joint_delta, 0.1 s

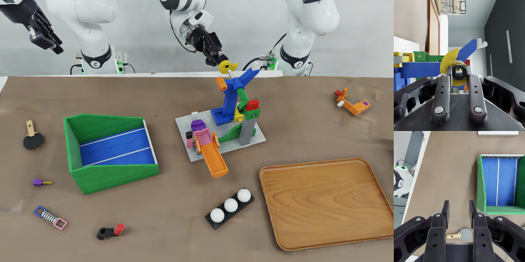R joints -12 -32 0 -124 18 84 -116, 350 -394 340, -10 32 -94, 95 30 0, 30. L joints -76 15 -25 -130 63 66 117, 230 82 174, 85 53 0, 0 0 100, 25. Camera 1030 -45 896, -58 3 -82, 2 100 2

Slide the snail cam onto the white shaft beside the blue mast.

R500500500500500500500499 L507505503506501501497475
